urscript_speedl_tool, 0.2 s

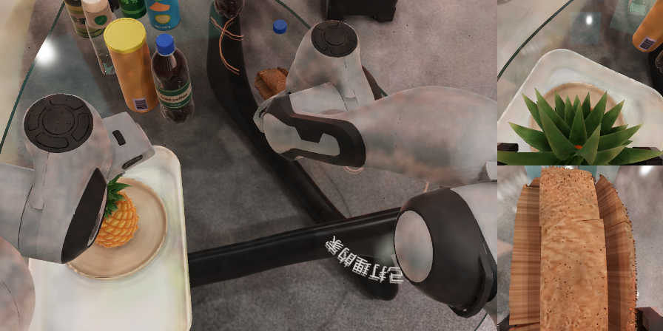R 96 975 620, -11 98 18, 85 0 53, 76. L -235 805 382, -14 97 21, 85 1 53, 77. Camera 1001, 0 89 46, 100 0 0

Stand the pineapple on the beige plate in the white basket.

speedl(in_tool([0.000, 0.000, 0.000, 0.00, 0.00, 0.00]), a=5) # right
rq_move(0) # right
speedl(in_tool([0.000, 0.000, 0.000, 0.00, 0.00, 0.00]), a=5) # left
rq_move(0) # left
